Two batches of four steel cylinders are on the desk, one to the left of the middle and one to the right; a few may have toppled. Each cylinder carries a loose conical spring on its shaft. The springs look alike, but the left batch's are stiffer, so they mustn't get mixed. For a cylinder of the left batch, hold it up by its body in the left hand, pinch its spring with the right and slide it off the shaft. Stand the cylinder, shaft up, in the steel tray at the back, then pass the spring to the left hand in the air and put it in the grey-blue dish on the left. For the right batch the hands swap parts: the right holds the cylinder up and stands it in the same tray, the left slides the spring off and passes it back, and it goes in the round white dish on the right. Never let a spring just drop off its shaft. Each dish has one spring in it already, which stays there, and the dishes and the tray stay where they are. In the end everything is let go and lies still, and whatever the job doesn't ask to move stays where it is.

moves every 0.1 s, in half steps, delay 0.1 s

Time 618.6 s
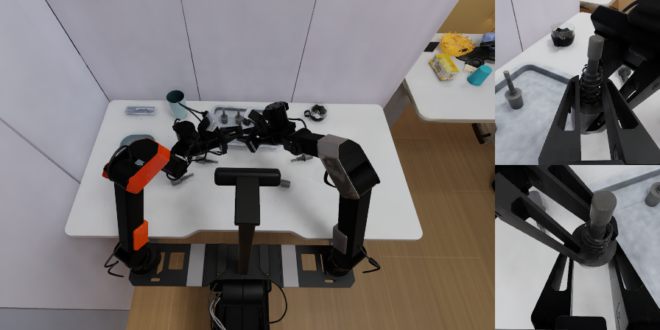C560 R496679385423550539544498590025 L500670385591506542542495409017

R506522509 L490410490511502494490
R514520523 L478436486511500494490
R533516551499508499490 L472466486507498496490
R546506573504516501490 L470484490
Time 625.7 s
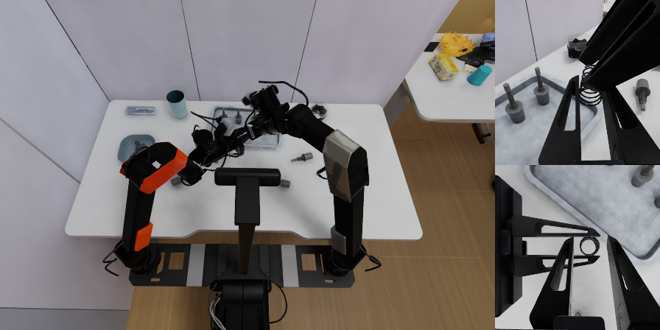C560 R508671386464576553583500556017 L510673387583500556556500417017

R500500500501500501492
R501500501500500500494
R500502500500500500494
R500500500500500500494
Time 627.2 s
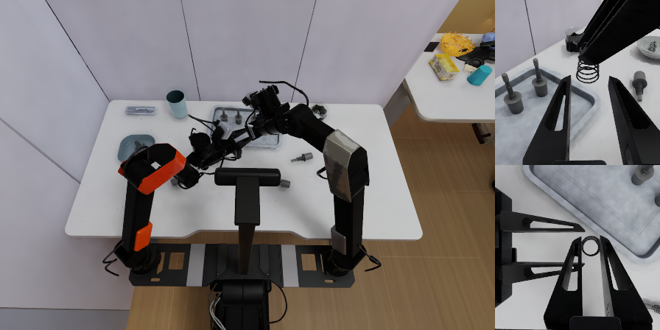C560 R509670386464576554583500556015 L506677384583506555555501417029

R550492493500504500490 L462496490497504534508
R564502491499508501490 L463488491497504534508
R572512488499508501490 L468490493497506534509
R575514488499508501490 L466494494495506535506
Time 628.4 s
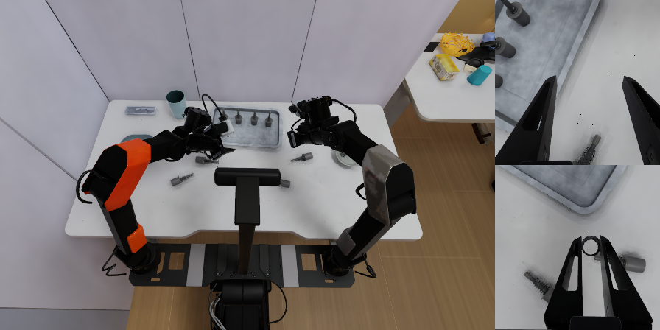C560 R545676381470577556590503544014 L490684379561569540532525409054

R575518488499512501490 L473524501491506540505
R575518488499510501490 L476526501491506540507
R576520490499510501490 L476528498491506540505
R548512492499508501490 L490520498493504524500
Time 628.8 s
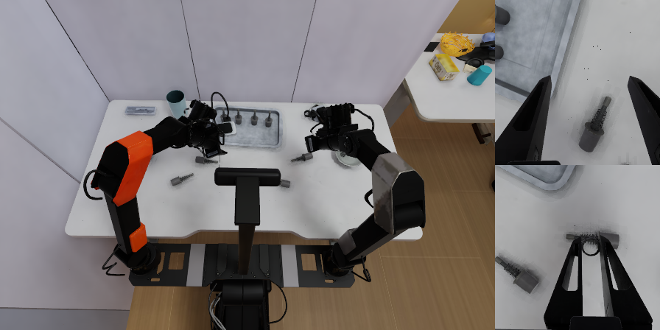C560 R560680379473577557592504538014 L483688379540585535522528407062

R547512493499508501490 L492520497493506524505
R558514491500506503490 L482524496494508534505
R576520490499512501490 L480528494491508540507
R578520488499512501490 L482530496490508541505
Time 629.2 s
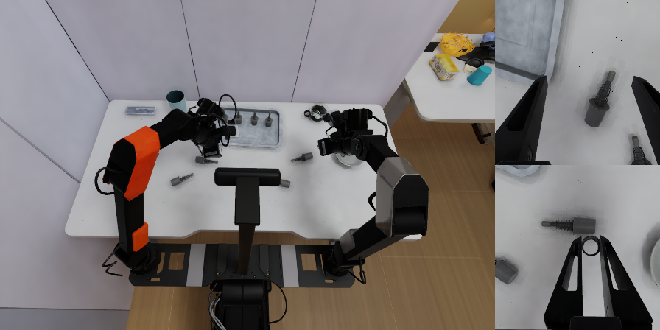C560 R571682377475578558594505534014 L479691379523592530513528405069

R575520488499510501490 L482532496490510541506
R575520488499512501490 L482534496490510541500
R547512493500508500490 L493526496491506525500
R547514493500508500490 L494526497491506525500
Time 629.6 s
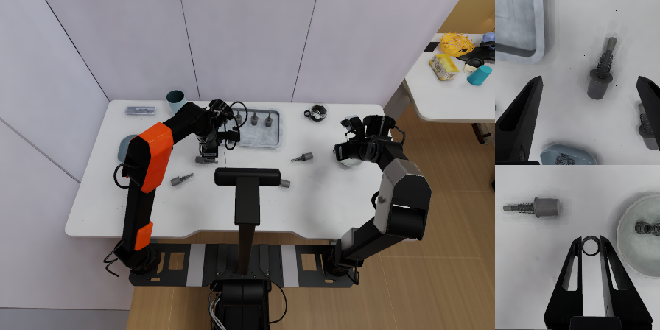C560 R584686375479578559596506527014 L475695378501597525502525403074

R557518492499506501490 L483526497491506534500
R547514493499508501490 L492522497494506523500
R540518495499508501490 L494526497493506521500
R538520493499506501490 L489520497494506525500
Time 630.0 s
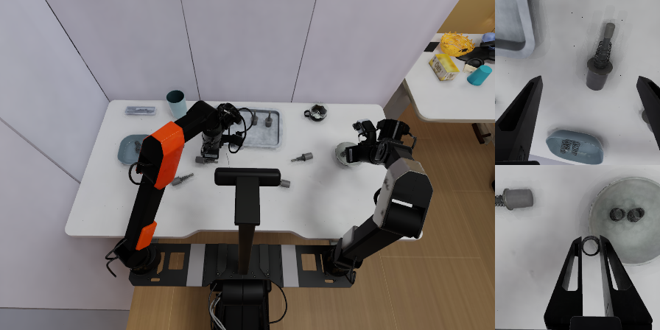C560 R592688374480578559597506525014 L471697378485596522496521402074

R544520493499506501490 L492520497493506524500
R527516496 L497520497494504517500
R517518500499504501490 L496522499496504513500
R510520502 L494522497496504510500
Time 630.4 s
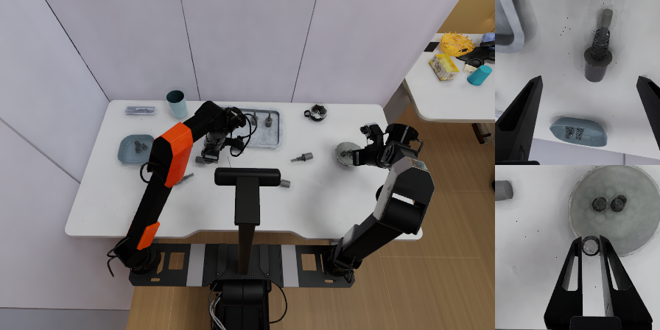C560 R598691373482578560597506522014 L469700378474594520491518402074

R508522500 L492520497497502508500
R508518500 L493518496497502508500
R507516501500502500490 L494516497499502507500
R507516501 L496514499499502507500
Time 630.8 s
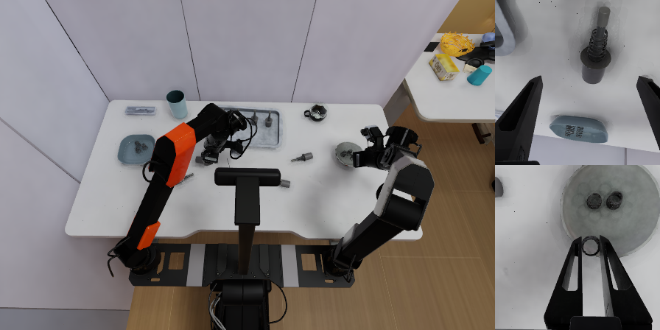C560 R600695374482578560598507521014 L468703377469593519489516402074

R506516500 L494514497499502507500
R506514500 L496514499499502507500
R504508499 L499510499
R503504500 L501506499
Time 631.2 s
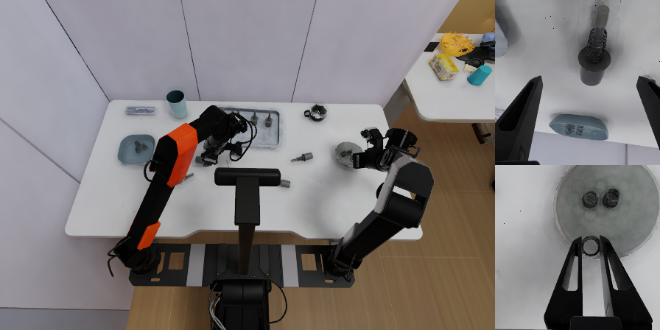C560 R601697374482579559598507520014 L466704377466592519488516402074

L503502497
hold
hold
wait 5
R494502517 L487518501491502506481
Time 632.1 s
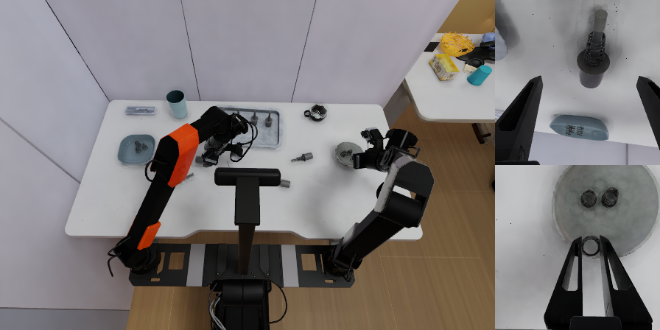C560 R601697374482578559598507520014 L467705377466592519488515402074

R487504535 L475534503484502510481
R484528538 L467542504482500510474
R485546534 L465540507484498510483
R491550514 L472530505487498507488
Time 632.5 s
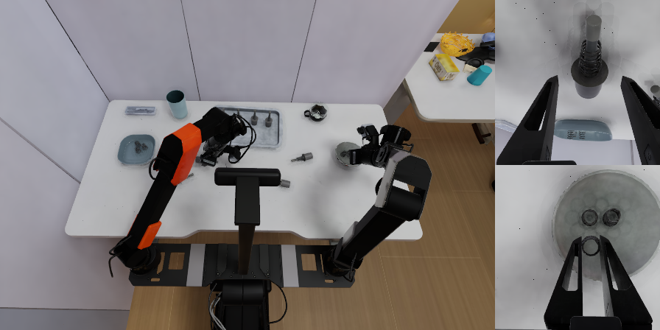C560 R599701380483578561598506520014 L463711378461591512484506401042

R494544503 L479522501490498507500
R499524499499502501514 L487512501493498504474
R499508499499502501507 L493506501497498500476
L494502503500498500487
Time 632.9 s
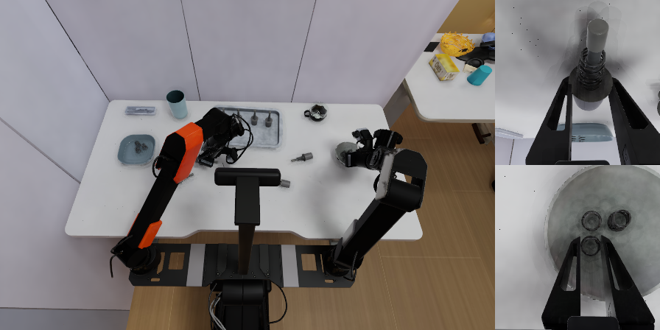C560 R599707381482578559598508520023 L461713378458590507484501401025

L494500503500498500489
L494500503500498500489
L494500503500498500489
L494500503
R499488499 L496490501
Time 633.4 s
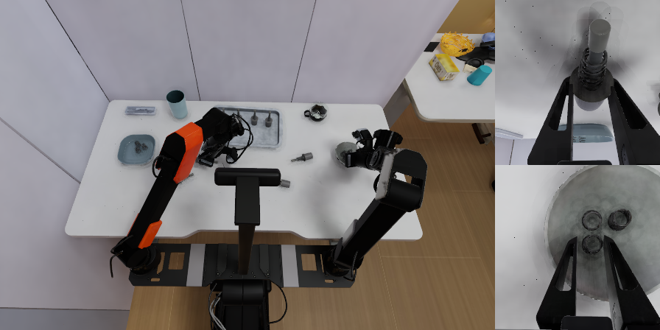C560 R599707381482578559598508520021 L461713378458591507485501401025

R499478499 L496482501
R487460498504496501500 L507470501502496487490
R476450498510492504500 L518462502505494473490
R455450497515486507500 L527454505507492465490
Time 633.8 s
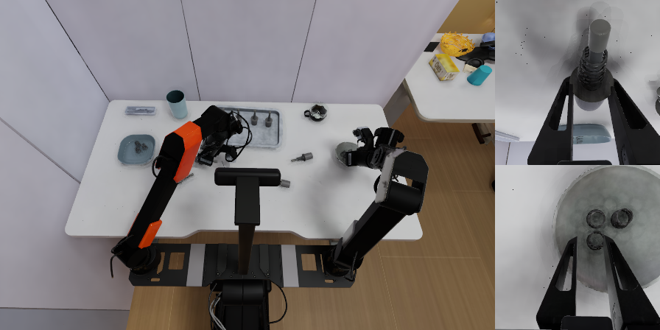C560 R596702380479577560597509522021 L462711377464593504488499401025

R441456497518482510500 L530452507510490462490
R455474497513486507500 L518464504509494475490
R453480495513486507500 L520468503507494476490
R441476497517484511500 L530468502506490469490
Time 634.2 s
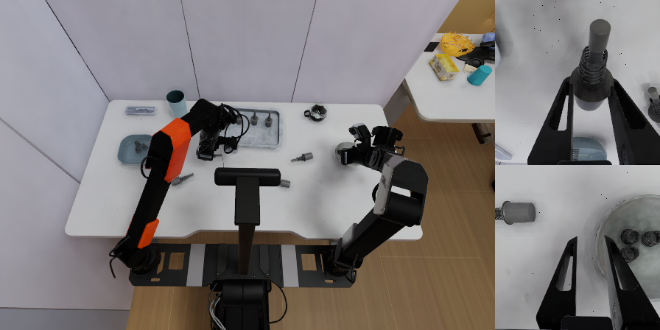C560 R587695380469569565594512533021 L466706378483598506493505400025

R451484495513488507500 L524472505507492476490
R451484495514486506500 L524470505509494477490
R438480496517482511500 L533470502509492469490
R451486495511486509500 L524474502507494476490
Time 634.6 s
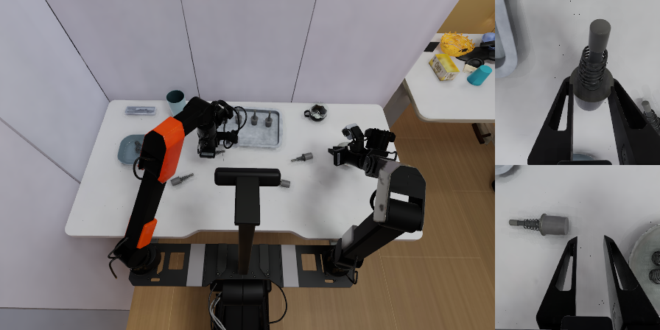C560 R575691379457560568589514543021 L472703379502600508500508400025

R451486495513486507506 L523470503507492476490
R438480496517482509506 L532468505507490468490
R449486494513486507500 L525474503506494475490
R449486494513486507500 L523472500507494476490
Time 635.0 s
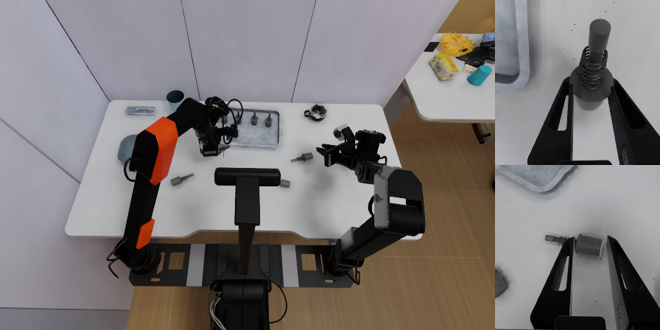C560 R565688378448551568584515553026 L477700379517598511507510401025

R438480494517482511500 L533470502507492468490
R449484494514486509500 L525472500507494476490
R451486492513486507500 L524470502507492476490
R438482494515482510500 L534468503507490468490
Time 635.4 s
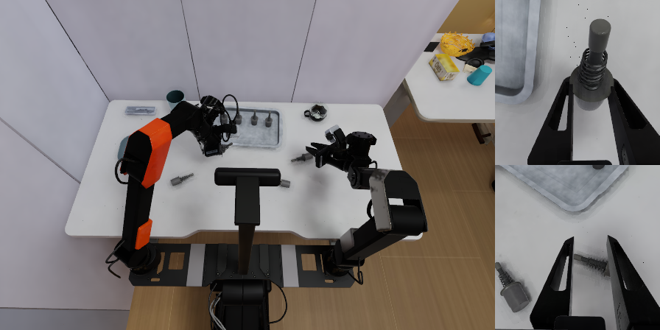C560 R556685378439541567578514562026 L482697380533593515515510402025

R451486495513486507500 L527472502509494475490
R449490494511486509505 L524472502509494475490
R439484495515482510505 L534468500507492468490
R451488495511486506500 L525472500507496476490
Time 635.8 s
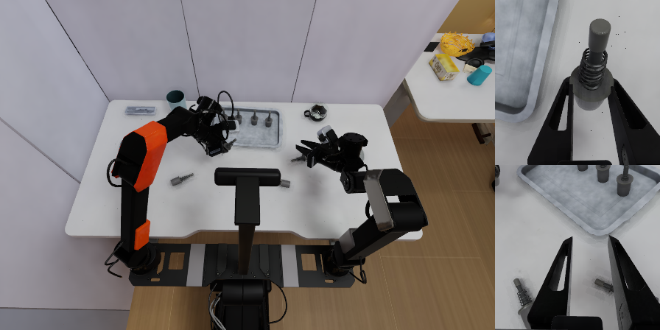C560 R544680377429530564569512571031 L488694381550584520523510403025

R449490494510486507500 L525470500506496475490
R436482495517482511500 L535468502506492466490
R451490495513486507500 L525472500507494476490
R451494495510486507500 L525472497507494476490
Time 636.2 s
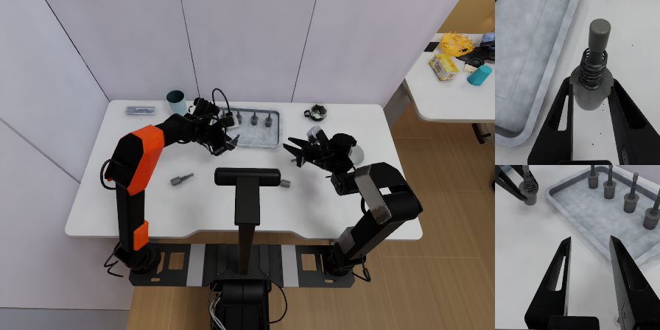C560 R534678376422520559561509579031 L492692382561575525529508405025

R439486498515484510500 L537468500507492468490
R451488498513486507500 L528472497509496475490
R453494501510486507505 L530474493507498476490
R450490507511486509505 L533472493506498475490
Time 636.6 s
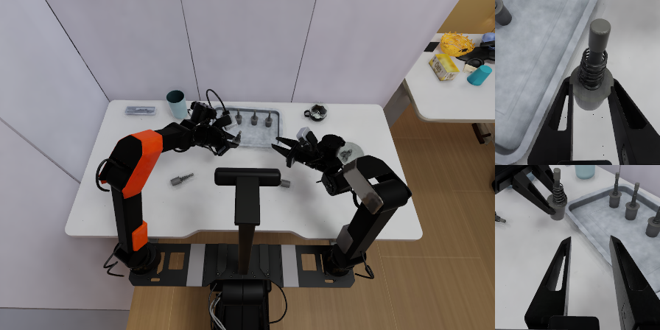C560 R525676376416511553554506584033 L497689383571563531537504407025

R446488505514486509500 L534472495509498475490
R470496504507492504500 L523478492504500484490
R477496505506494503500 L521480490504500487490
R477496508506496503500 L523478495504500487490
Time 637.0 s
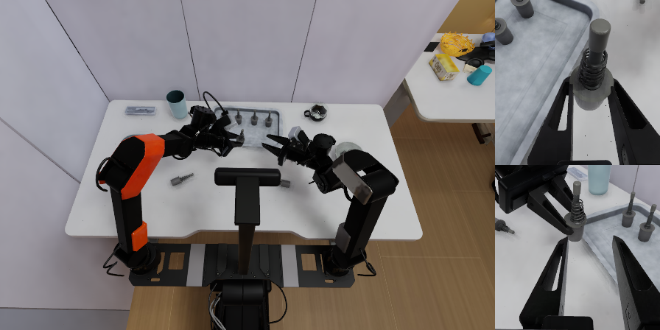C560 R518675377412505548548503588035 L500686384577554535540502408025

R474494508507494504500 L524478493504500487490
R477500508503494503500 L521480493503500489490
R483498508503496503500 L520484495504502490490
R483496505 L518486496504502490490
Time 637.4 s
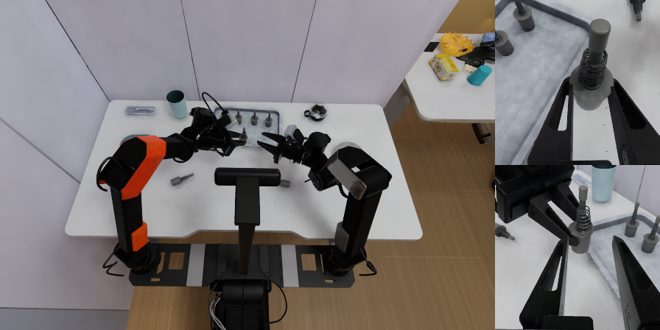C560 R514674378411502546546501589035 L502684384579548537541501409025

R484496504504496501500 L518486493503500492490
R484496504506496503500 L518488493501500493490
R487498507 L518486493503502492490
R491498503 L513488493503502494490
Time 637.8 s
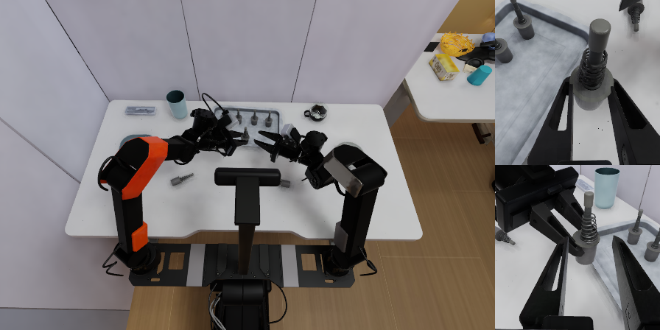C560 R511674379410500544544500590035 L504683384581545538542500409025

R497498500 L510492493
L510492493
L510490493
L510490493
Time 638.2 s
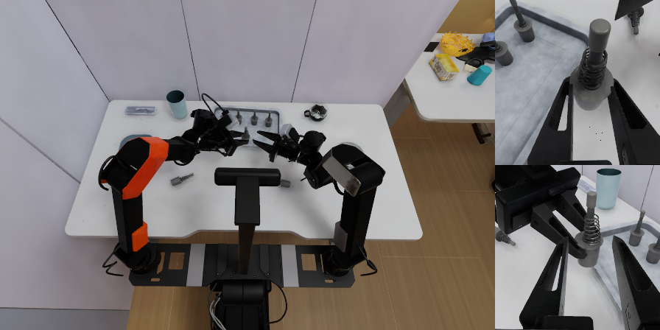C560 R510674379410500543543500590035 L505684384581544538542500409025

L507490496
L504492499
L501492499
L501494499
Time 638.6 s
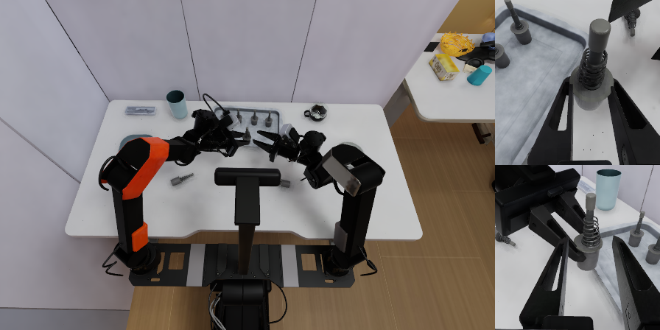C560 R510674379410500543543500590035 L505683383582544537542500409025

L500496500
hold
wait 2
R487508507
R476518515
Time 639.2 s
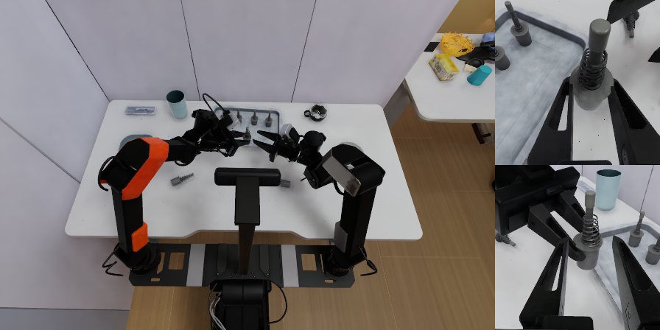C560 R510674379410499544544499590035 L506682383582544537541500409025

R466520519500500500495
R463516519500500500495
R469506514500498500495
R476502510
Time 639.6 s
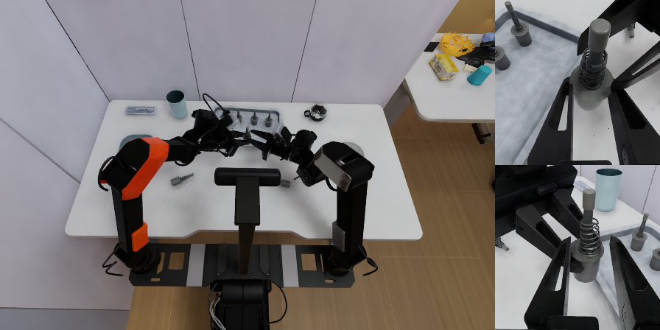C560 R504676383410499543543499590030 L505683383582544537542500409025

R487502504499500499479
R494504503499500499480
R499504501499500499490
R499502501500500500492
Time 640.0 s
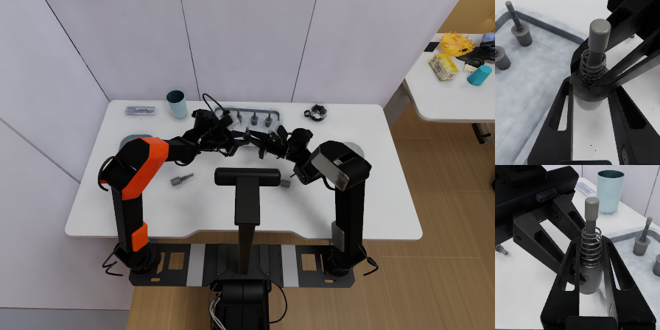C560 R502676383410499543543500590017 L506682383582544538542500409025

R500504500500500500493
R500504500499500499493
R500490500
R500474500
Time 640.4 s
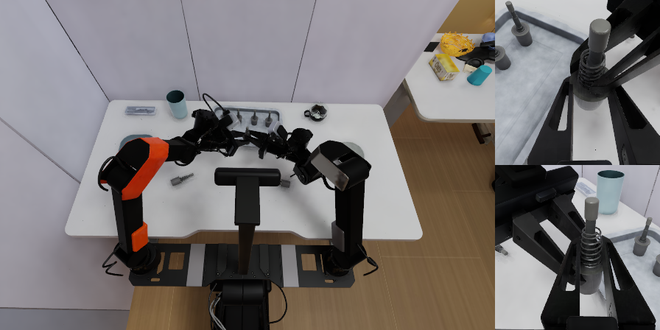C560 R502676383410500543543500590017 L505682383582544538542500409025

R500452500
R500432500
R499418501507500504490 L500504497
R499418501506500503490 L500506497
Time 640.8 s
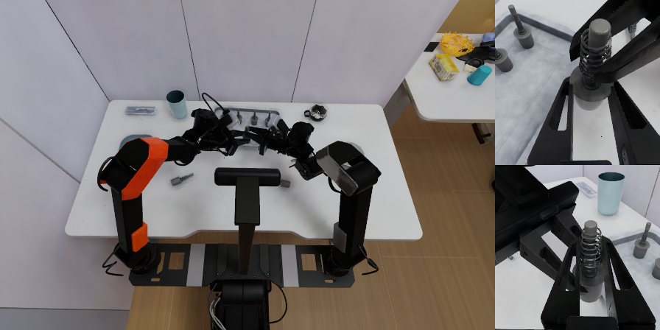C560 R502667384410501543543501590017 L505682384582543538542500409025

R509446494 L494508514
R520466489 L486510531
R524486488 L475520555500494500490
R524498490 L465534570500488503490
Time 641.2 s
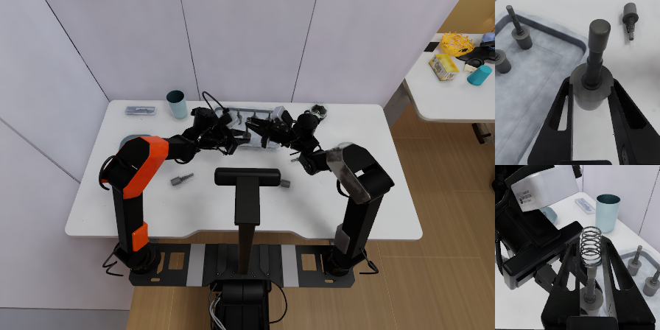C560 R504659382410499543543499590017 L504682387583542537541499409025

R520500492 L470536563500488503490
R517500495 L471544559497490503490
R514498494 L471550559499490501490
R514500494 L468552565500486503490
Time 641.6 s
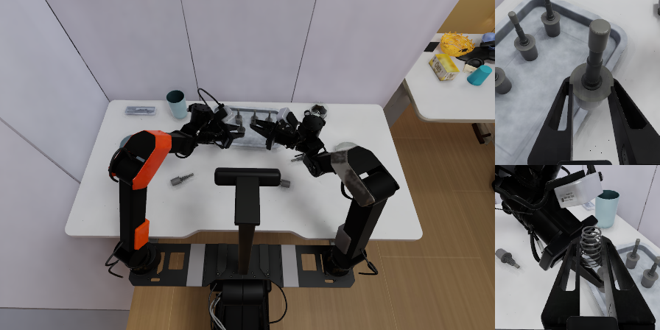C560 R507660381410500543543500590017 L499689398580544542547499412025

R511500494 L472564561499486504490
R509500497 L478570555499486501490
R506500497 L483568545499488501490
R506502497 L490566530497490503490
